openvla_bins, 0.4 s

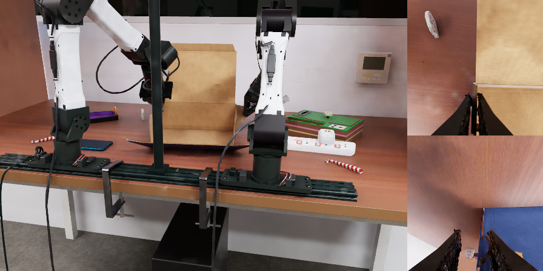R 151 -82 1202, -38 77 51, -32 41 -85, 26. L -149 -103 1200, 4 54 84, 100 4 -7, 5. Camera 367, 1 -95 -31

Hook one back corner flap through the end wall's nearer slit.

136 115 118 128 127 125 76 127 127 128 128 128 130 5
